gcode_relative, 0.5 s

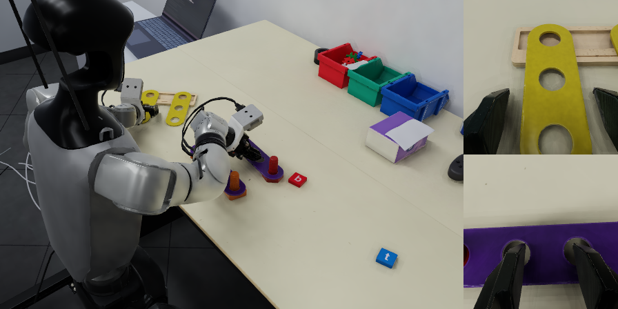R 387 41 26, 71 -8 -70, -14 -99 -3, 40. L 282 384 15, 63 64 -44, 71 -71 -1, 71. Camera -188 -595 708, 49 61 -63, 78 -63 0

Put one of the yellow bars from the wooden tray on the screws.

T1 G91 G1 X1.4 Y-17.7 Z54.5 A5.9 B-3.1 C0.9 S38.6
T2 G91 G1 X0.6 Y0.9 Z-3.9 A0.0 B0.0 C-0.2 S10.2
